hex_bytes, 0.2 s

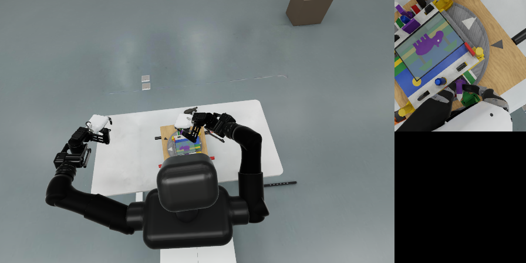R -101 998 554, -14 99 -7, -89 -9 44, 7, tips -3 148 194, -4 160 211, -20 118 166, -41 123 160, -62 131 156. L -498 977 581, 22 93 29, 13 -32 94, 25, tips 13 119 201, 14 165 216, 27 115 170, 49 119 164, 70 124 158. Camera 1151, -1 87 49, 100 1 0

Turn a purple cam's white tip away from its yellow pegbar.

7FB80280187D7E86DAFFF800800800800800800800800800800800800800800800800800800800800800AFC800800800800800800800800800800800800800800800
